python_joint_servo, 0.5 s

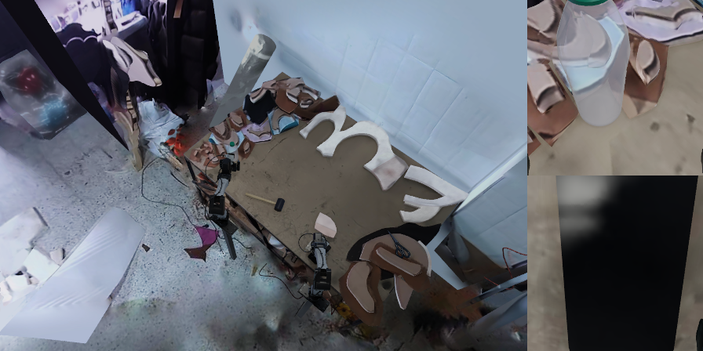R joints 37 88 55 -50 4 40, 232 -242 55, 14 1 -99, -6 -100 -2, 97. L joints 33 76 50 -5 1 0, 346 618 189, 73 44 -52, 53 -85 2, 97. Camera -509 -392 2525, 35 29 -89, 64 -77 0
right.servo_j([0.645, 1.540, 0.967, -0.873, 0.076, 0.697])
right.gripper.move(0.097)
left.servo_j([0.572, 1.329, 0.869, -0.092, 0.024, -0.003])
left.gripper.move(0.097)

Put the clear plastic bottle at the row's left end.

right.servo_j([0.535, 1.532, 1.186, -1.063, 0.118, 0.610])
right.gripper.move(0.089)
left.servo_j([0.591, 1.456, 0.776, 0.305, 0.006, -0.007])
left.gripper.move(0.098)
